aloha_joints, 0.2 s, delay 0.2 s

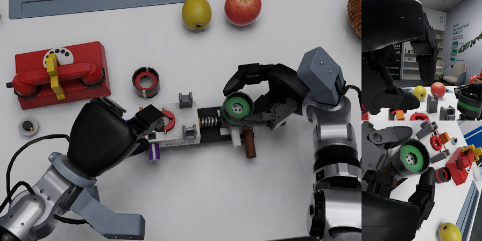R joints -34 -13 -14 52 -10 1 52, 316 -84 102, -34 94 -7, 92 32 -21, 49, tips 2 53 130, 0 112 124, -41 42 60. L joints -12 57 -38 -14 39 -9 35, 263 57 145, 39 -51 -77, -39 66 -64, 24, tips 6 -67 119, 2 -105 125, -40 -49 61. Camera 54 30 776, 34 -3 -94, -8 -100 0
[-0.205, 0.988, -0.659, -0.240, 0.673, -0.151, 0.604, 0.25, 0.006, -0.067, 0.119, 0.002, -0.105, 0.125, -0.040, -0.049, 0.061, -0.594, -0.226, -0.245, 0.906, -0.168, 0.013, 0.901, 0.51, 0.002, 0.053, 0.130, 0.000, 0.112, 0.124, -0.041, 0.042, 0.060]

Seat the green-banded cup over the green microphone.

[-0.205, 0.988, -0.659, -0.240, 0.673, -0.151, 0.604, 0.32, 0.006, -0.067, 0.119, 0.002, -0.104, 0.125, -0.040, -0.049, 0.061, -0.603, -0.229, -0.242, 0.976, -0.177, -0.026, 0.884, 0.34, 0.002, 0.053, 0.130, 0.000, 0.112, 0.125, -0.041, 0.042, 0.060]
